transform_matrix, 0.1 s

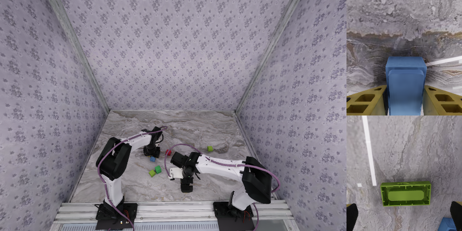R 141 -53 52, 0 9 -100, 100 0 0, 92. L 302 141 17, 1 -4 -100, -22 -97 3, 31. Camera -119 37 875, 68 -3 -73, -2 -100 3
right matrix: 0.002 1.000 -0.001 0.141 0.996 -0.002 0.088 -0.053 0.088 -0.001 -0.996 0.052; gripper: 0.092
left matrix: 0.976 -0.220 0.009 0.302 -0.219 -0.975 -0.036 0.141 0.017 0.033 -0.999 0.017; gripper: 0.031

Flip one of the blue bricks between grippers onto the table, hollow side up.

right matrix: -0.026 0.999 -0.024 0.147 0.961 0.032 0.274 -0.052 0.275 -0.016 -0.961 0.074; gripper: 0.093
left matrix: 0.973 -0.227 -0.033 0.293 -0.228 -0.973 -0.028 0.146 -0.026 0.034 -0.999 0.029; gripper: 0.020
